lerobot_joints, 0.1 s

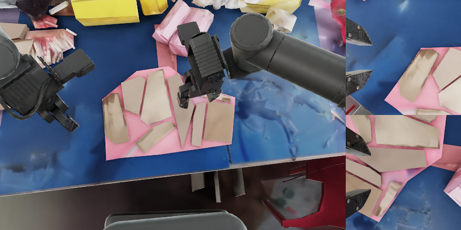R joints -87 -31 96 -85 -162 50 -73, 432 -83 76, -1 -1 -100, 28 -96 0, 64. L joints -109 55 -109 -109 116 82 21, 366 262 114, 0 0 -100, -74 -67 0, 48. Camera 149 1 854, 29 -1 -96, 0 -100 1
{"right_j1.pos": -86.9, "right_j2.pos": -31.3, "right_j3.pos": 96.1, "right_j4.pos": -84.9, "right_j5.pos": -162.1, "right_j6.pos": 49.6, "right_j7.pos": -72.9, "right_grip.pos": 59, "left_j1.pos": -109.4, "left_j2.pos": 55.3, "left_j3.pos": -108.7, "left_j4.pos": -108.6, "left_j5.pos": 116.1, "left_j6.pos": 81.9, "left_j7.pos": 20.5, "left_grip.pos": 44}

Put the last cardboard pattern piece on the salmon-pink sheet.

{"right_j1.pos": -90.2, "right_j2.pos": -38.9, "right_j3.pos": 95.4, "right_j4.pos": -93.1, "right_j5.pos": -166.3, "right_j6.pos": 49.9, "right_j7.pos": -76.3, "right_grip.pos": 59, "left_j1.pos": -109.4, "left_j2.pos": 55.3, "left_j3.pos": -108.7, "left_j4.pos": -108.6, "left_j5.pos": 116.1, "left_j6.pos": 81.9, "left_j7.pos": 20.5, "left_grip.pos": 46}
